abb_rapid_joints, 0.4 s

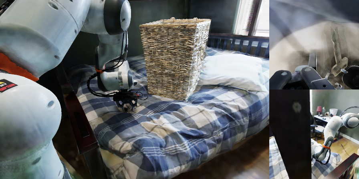R joints 14 54 12 -102 -25 157 5, 566 291 -12, 5 2 -100, -61 79 -1, 58. Camera 8 -304 552, 65 61 -45, 65 -76 -9
MoveAbsJ [14.0,53.9,11.7,-102.3,-25.2,157.3,5.3], vmax, fine, tool0;
g_MoveTo 57.6;

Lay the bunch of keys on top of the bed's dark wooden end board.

MoveAbsJ [13.6,54.9,12.5,-100.9,-24.6,155.5,4.6], vmax, fine, tool0;
g_MoveTo 58.3;
